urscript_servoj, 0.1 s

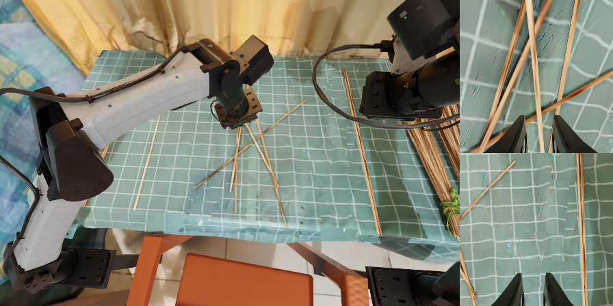R joints 36 89 90 -69 16 34, 312 -238 222, 45 -2 -89, -4 -100 1, 17. L joints -47 142 133 -63 0 -69, 376 -7 70, 21 -23 -95, 34 -89 30, 21. Camera 52 1 542, 43 5 -90, 6 -100 -3
servoj([0.6221, 1.5613, 1.5737, -1.2050, 0.2867, 0.6005]) # right
rq_move(210) # right
servoj([-0.8236, 2.4742, 2.3266, -1.1016, 0.0053, -1.2084]) # left
rq_move(201) # left

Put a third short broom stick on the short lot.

rq_move(209) # right
servoj([-0.8446, 2.6649, 2.5954, -1.2377, -0.0201, -1.2936]) # left
rq_move(199) # left
